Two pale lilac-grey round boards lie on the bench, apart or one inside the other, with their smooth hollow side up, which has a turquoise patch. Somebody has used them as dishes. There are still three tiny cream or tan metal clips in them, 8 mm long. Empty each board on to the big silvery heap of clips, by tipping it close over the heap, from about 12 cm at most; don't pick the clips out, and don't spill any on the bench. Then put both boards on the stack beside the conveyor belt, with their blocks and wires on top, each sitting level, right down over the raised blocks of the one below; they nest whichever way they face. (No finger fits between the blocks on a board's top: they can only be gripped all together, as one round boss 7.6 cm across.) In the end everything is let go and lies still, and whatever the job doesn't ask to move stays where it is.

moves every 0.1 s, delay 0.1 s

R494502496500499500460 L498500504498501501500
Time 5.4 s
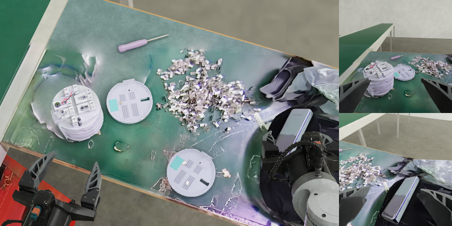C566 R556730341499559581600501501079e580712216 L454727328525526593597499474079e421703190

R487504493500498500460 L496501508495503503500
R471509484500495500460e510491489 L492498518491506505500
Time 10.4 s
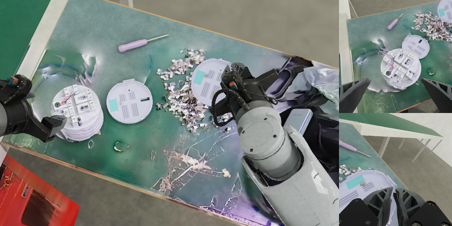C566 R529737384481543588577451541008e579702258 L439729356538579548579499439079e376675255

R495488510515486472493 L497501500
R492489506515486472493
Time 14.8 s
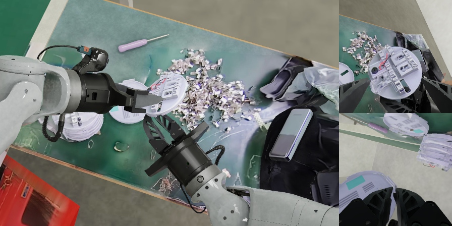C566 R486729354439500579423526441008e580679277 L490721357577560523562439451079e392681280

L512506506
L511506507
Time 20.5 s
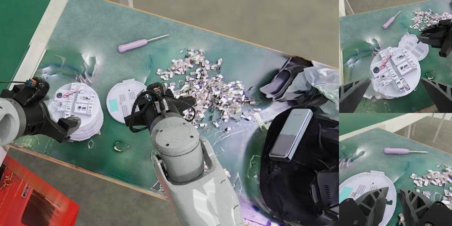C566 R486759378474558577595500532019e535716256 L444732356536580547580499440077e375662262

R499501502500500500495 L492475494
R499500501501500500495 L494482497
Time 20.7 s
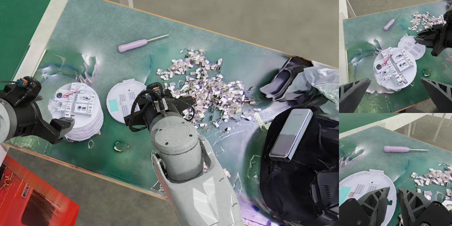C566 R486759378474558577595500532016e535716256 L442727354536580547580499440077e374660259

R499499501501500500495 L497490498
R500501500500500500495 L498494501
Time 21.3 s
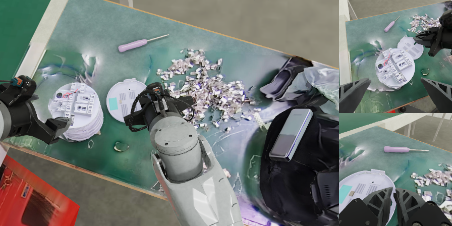C566 R486759378474557578595500532008e535716256 L441725353537580547580499439077e373659258

R500500500500500500495 L499498501
R500500500500500500508 L499499501
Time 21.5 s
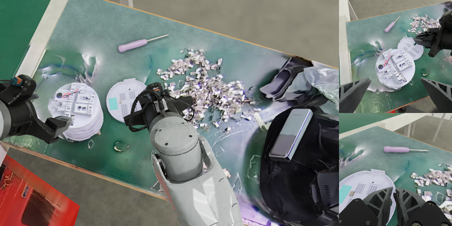C566 R486759378474557578595500532008e534716256 L441725353537580548580500439077e373659258

hold
hold
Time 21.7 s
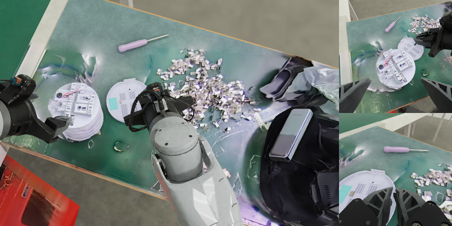C566 R486759378474557578595500532008e534716256 L441725353537580548580500440077e373659258

hold
R500496500500500500490
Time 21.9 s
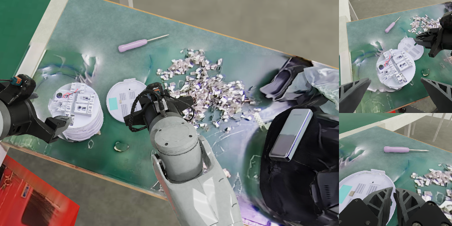C566 R486759378474557578595500532008e534716256 L441725353537580548580500440077e373659258

R500492500
R503483501501499499493
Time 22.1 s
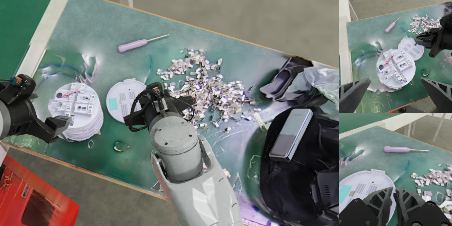C566 R485758378474558577595500532008e535716256 L441725353537580548580500440077e373659258

R507478502
R522476504503498497493
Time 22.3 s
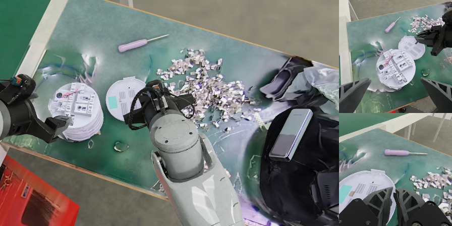C566 R487754378474558577595499533008e536716256 L441725353537580548580500440077e373659258

R534476505505496494493
R550481507507494491493
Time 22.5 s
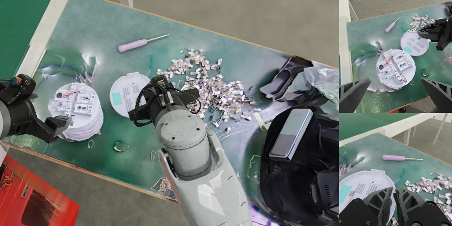C566 R493749379474556578593495535008e542716257 L441725353537580548580500440077e373659258

R556482507507493490493
R563484507507494488493
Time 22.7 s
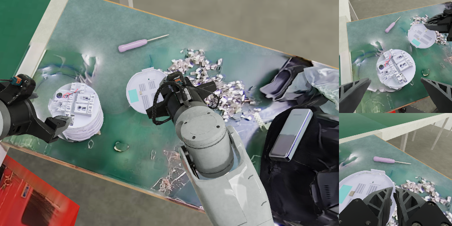C566 R504746380473554579591487540008e551715257 L441725353537580548580500440077e373659258

R560482508508493488493
R552484507509492487493
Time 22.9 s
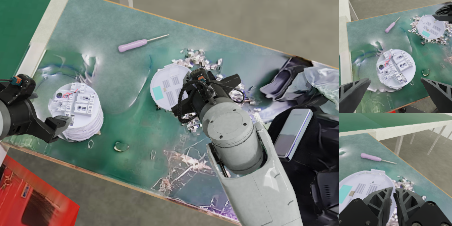C566 R515743382472552581587478544008e560713256 L441725353537580548580500440077e373659258

R545485507511491485493
R525487506513490481493e533484500
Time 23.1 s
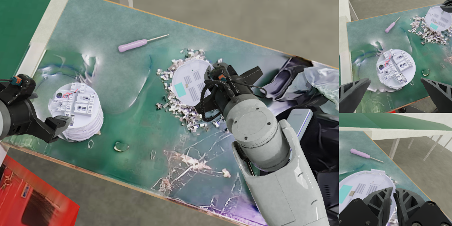C566 R522740384472549583583469546008e566711256 L441725353537580548580500440077e373659258

R512488506515489477493e526485502
R498488505516486475493
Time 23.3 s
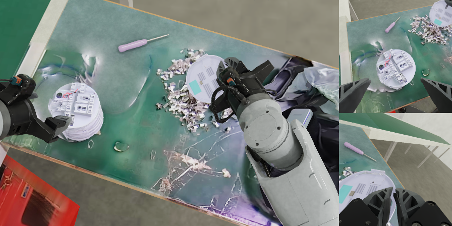C566 R527737386472542587570447548008e573707256 L441725353537580548580500440077e373659258

R494489505517487475493
R492490504517487474493
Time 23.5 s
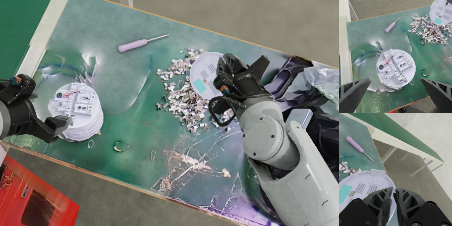C566 R526734387471535589554429545008e576705257 L441725353537580548580500440077e373659258

R491491503517487474493
R490492498518489474493
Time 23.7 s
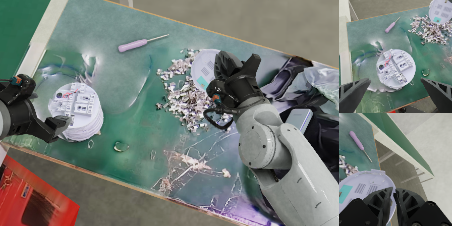C566 R524732388468528591535415539008e578703258 L441725353537580548580500440077e373659258

R487495493518490474493
R481498486518490473493
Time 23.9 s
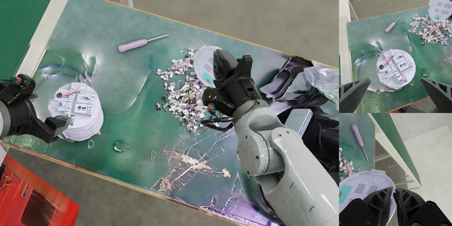C566 R521730386467521592516405527008e580702258 L441725353537580548580500440077e373659258

R480498483518490473493
R480500482518491474493
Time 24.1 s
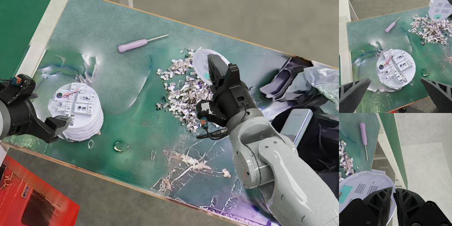C566 R517729383464514592495401513008e581701258 L441725353537580548580500440077e373659258

R482500482518492474493
R483502482517492475493
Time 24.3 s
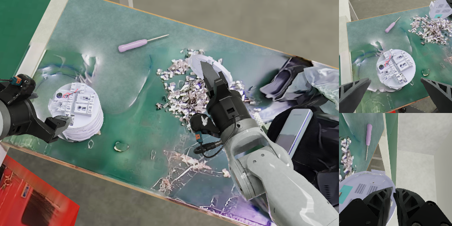C566 R514729379461508592475403498008e582700258 L441725353537580548580500440077e373659258

R485502483516493475493
R488503484515495475493
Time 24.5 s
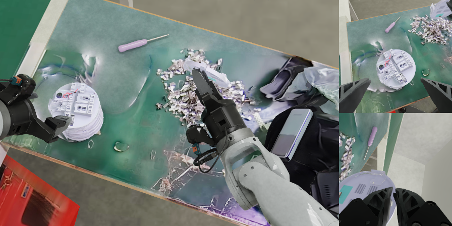C566 R510729376457503590459410483008e583699258 L441725353537580548580500440077e373659258

R489503484514495476493
R491503485514494476493 L506498500499500498500
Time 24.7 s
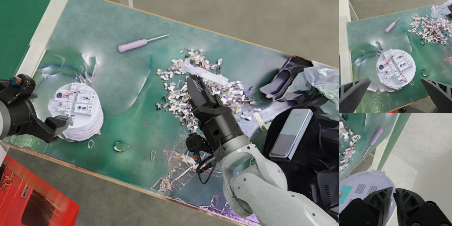C566 R508730372454501589445422472008e584698259 L441725353537580548580500440077e373659258

R495503487514495475493 L511497500497500496500
R497503488513496475493 L526494501494501490500
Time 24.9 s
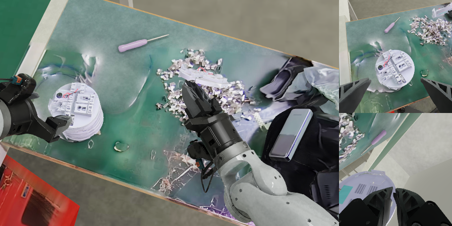C566 R507730369451499587433437461008e585696260 L443724353538580546580496440077e374660259

R496502488513496475493 L537491502491501486500
R490500487513496477493 L544489503490500484500
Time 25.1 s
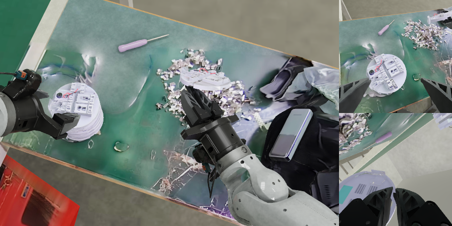C566 R506731367448499585424455453008e586694260 L451723354547578541578484440077e375661263

R485499487512496479493 L547487504489500483500
R478498486511496481493 L548488504488500482500e515507525
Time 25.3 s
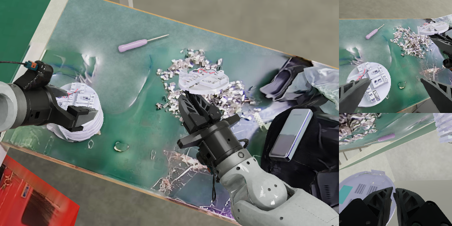C566 R503731364446499584420472448008e587693262 L461720354557574535575469442077e378663268

R475498486512497481493 L548487504488500482500e516507525
R471498484512496482493 L543493502490500485500
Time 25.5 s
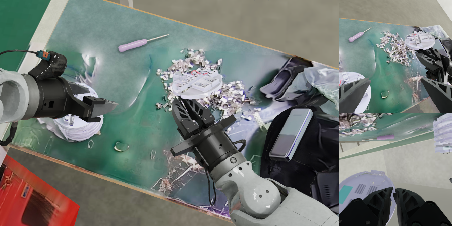C566 R499730361444499583418489444008e586692263 L471717356567568529570454446077e381665273

R470498484511496482493 L540496500491500486500
R474498486510497483493 L530504497493500491500
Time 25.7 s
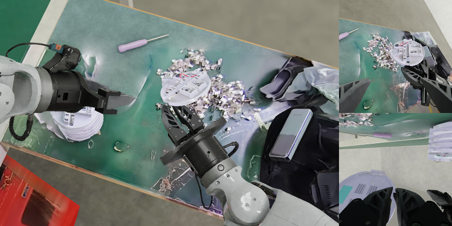C566 R494730358442499582418501442008e585691264 L477716356572564526566446448077e383667276

R475498487510497485493 L521509495496501495500
R482499491507497489493 L512510495
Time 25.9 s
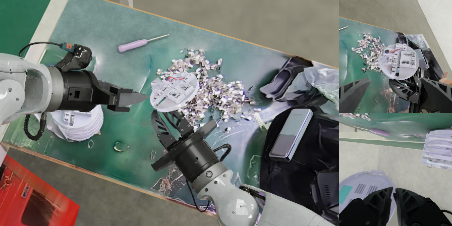C566 R488730355440500580421519442008e584691266 L484717356577560523562440450077e385669278

R488499494504498493493 L507509495
R496499498502500497493 L503506497
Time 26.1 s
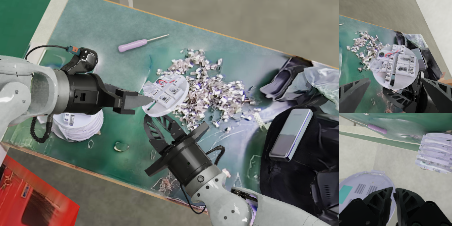C566 R486730354439500579423525441008e583691266 L485718355577560523562439450077e386670279

R497499498 L502503498
R499500499 L501502499
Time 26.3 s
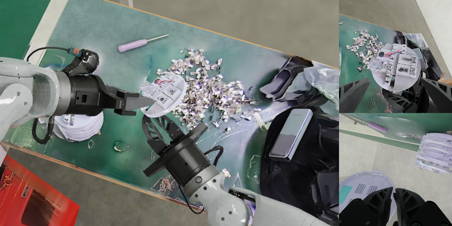C566 R485729353439500580423526441008e583691267 L485719355577560523562439450077e386670279

L501501499
L501501499
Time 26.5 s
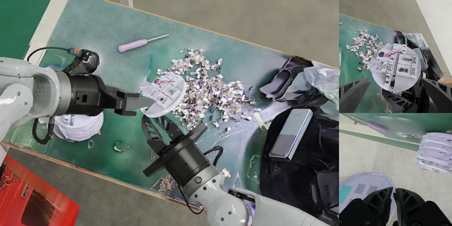C566 R485729353439500579423526441008e583691267 L485719355577560522562439450077e386670279

L501501498
L501501498
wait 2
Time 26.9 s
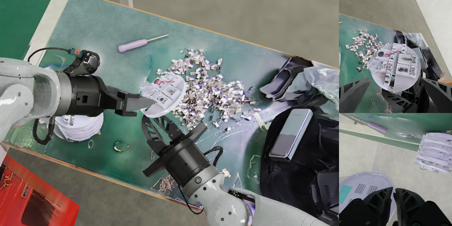C566 R485729353439500579423526441008e583691267 L485719354577560522562439450077e386670279

hold
L502501501
L503502502
L507504504
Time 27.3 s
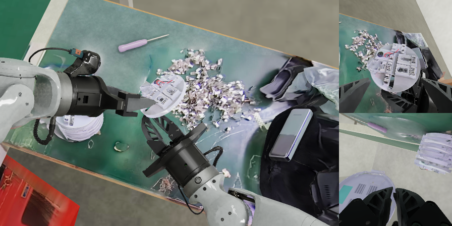C566 R485729353439500579423526441008e583691267 L486719355577560522561439450077e387670279

L509505506
L511506507
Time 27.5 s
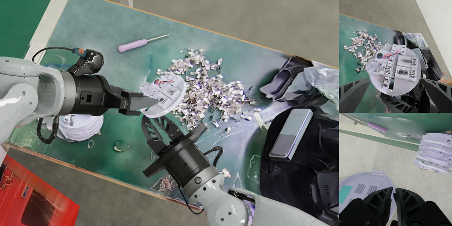C566 R485729353439500579423526441008e583691267 L488720356577560522561439450077e388671281

L511506508
L510506508
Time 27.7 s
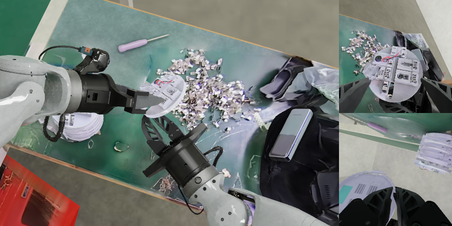C566 R485729353439500579423526441008e583691267 L491722357577560522561439450077e390672282

L510506507
L507504506
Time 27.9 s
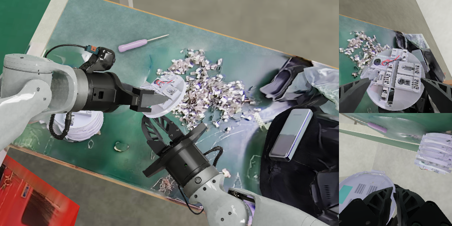C566 R485729353439500579423526441008e583691267 L493723359577560522561439450077e392673284

L505502504
L502501503500499500460
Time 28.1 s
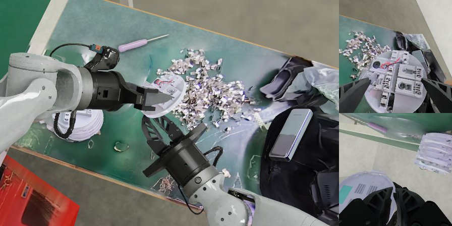C566 R485729353439500580423526441008e583691267 L494724359577560522561439450077e393673285

L501500502500499500460e500494503
L500499501500500500460e500494502
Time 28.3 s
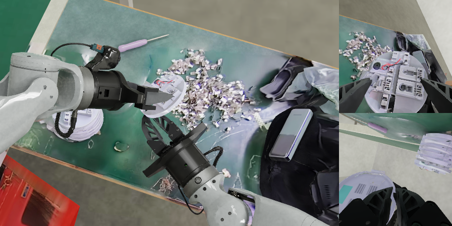C566 R485730353440500580423526442008e583691267 L494724360577560523562439451074e393673285

L500499500500500500460
L500499500500500500460
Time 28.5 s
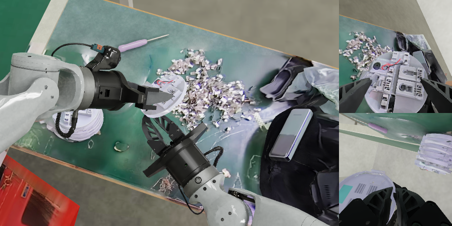C566 R485730353440500580423526442008e583691267 L494724360577560522562439451074e393672285

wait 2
R499500500500499500514
R500500500500499500514
